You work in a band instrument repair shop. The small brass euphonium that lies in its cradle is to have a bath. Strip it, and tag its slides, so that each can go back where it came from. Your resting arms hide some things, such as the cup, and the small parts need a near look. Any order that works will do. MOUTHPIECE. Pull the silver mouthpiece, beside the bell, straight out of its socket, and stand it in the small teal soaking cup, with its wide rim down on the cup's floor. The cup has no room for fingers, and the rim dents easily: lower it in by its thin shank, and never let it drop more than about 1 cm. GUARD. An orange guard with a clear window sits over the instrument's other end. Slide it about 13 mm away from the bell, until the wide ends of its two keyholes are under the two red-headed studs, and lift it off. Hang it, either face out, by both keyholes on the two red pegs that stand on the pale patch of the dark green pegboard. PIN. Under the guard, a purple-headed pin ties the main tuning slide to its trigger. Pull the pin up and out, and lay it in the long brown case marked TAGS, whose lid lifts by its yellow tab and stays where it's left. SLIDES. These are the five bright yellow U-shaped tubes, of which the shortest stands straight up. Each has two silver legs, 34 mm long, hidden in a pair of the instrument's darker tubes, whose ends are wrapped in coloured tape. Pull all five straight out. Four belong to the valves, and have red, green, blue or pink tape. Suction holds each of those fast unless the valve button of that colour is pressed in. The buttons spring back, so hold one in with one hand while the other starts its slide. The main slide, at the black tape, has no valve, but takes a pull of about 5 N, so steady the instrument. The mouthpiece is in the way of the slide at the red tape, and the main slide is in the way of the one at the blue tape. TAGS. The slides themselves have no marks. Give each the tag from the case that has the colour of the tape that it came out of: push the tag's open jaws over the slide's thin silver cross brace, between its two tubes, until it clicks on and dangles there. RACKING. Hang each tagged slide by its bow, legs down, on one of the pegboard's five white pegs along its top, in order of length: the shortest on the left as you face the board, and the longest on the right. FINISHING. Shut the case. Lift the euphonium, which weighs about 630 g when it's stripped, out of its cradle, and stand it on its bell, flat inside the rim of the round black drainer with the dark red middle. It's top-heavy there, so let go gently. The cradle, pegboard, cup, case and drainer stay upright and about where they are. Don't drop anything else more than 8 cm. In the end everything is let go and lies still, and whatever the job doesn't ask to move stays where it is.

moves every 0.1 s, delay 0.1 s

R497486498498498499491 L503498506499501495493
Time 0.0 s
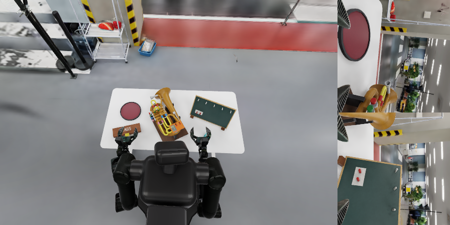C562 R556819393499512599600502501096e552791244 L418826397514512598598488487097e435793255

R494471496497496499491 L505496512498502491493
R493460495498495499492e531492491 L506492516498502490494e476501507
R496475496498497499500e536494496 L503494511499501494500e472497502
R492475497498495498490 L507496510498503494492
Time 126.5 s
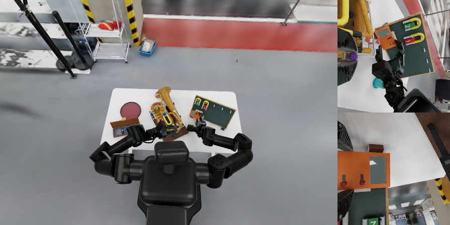C562 R560842426495545589521413545068e610760322 L511810379576552539546500411015e391779312

R501502504 L506485498
R502502504 L506482498
R502502504 L507481498
R501501502 L507485497
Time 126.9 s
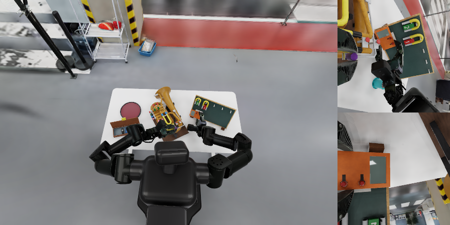C562 R560843427495545589521413545068e609760323 L510808380576552540546500411015e391779313

L507488497
L507490496
L507490496
L507490497
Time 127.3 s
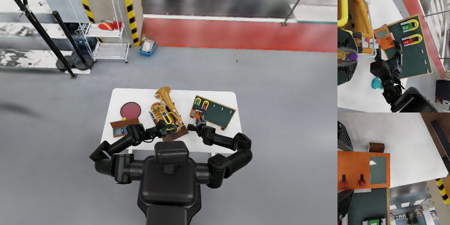C562 R561843427495545589521413545068e609761323 L510806380576552540546500411015e391778313

L505493498
L503495499
L502497499
L501498500
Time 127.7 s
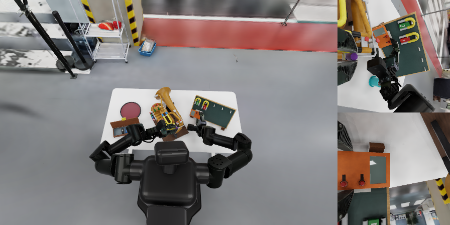C562 R561843427495545589521413545068e609761323 L512805379577550539545500411015e391779313

hold
hold
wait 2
R500500500500499500514 L501503500
R500500500500499500510 L500507500
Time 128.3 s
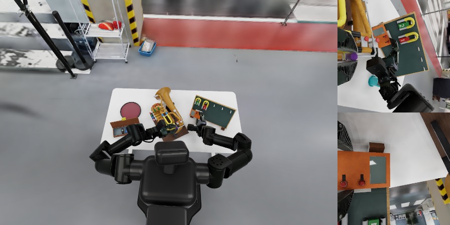C562 R560843427494545589521413545068e609761323 L512804379577550539545500411015e391779313

R501500500500500500508 L499511499
L498512499
R502495489 L497513500
R503490478 L496515501
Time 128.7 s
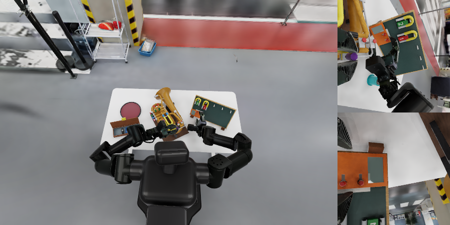C562 R560843427494545589521413545077e610760322 L513805379579548539544500410015e391779312

R499482474496497501500 L496515501
R494477475491493501500 L495514501
R496479487495495500500 L495511501
R494476492493494500492 L495513501498499503490
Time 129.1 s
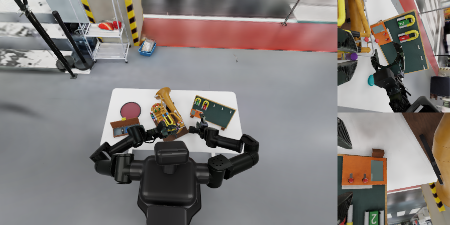C562 R559836418489551585519417552077e616753317 L514807379579548539544500410015e391779312

R489474488487490501492 L495513501499499503490
R494473499494493501493 L495511501
R494475497493493500492 L496510500
R488474489487489500494 L495512500
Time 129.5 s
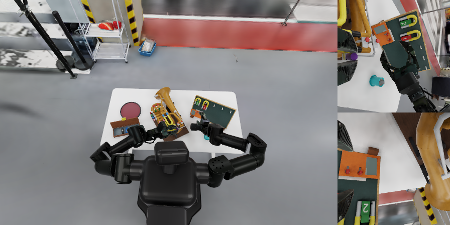C562 R556828414480563575513426566069e620745314 L513809379578549539544500410015e391779312

R492474498494493501500 L495512500
R494475499494494501493 L495512500
R489474490487490501494 L495511500
R493473499494493501495 L495511500
